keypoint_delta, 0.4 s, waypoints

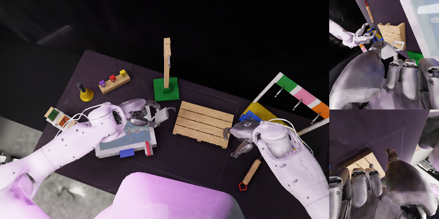R 262 948 187, -10 95 -29, 19 -27 -94, 63, tips -60 -58 199, -56 -132 199, -27 -77 97, -7 -80 91, 11 -88 81. L -31 898 284, 71 66 -23, 0 33 95, 43, tips -52 69 195, -52 124 196, -27 77 97, -6 80 92, 12 87 83. Camera 1032, 0 94 34, 100 0 0

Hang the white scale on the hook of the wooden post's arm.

R436507532391458502398465492t500499500i500500500 L498499501501485460502513541t500500500i500500500
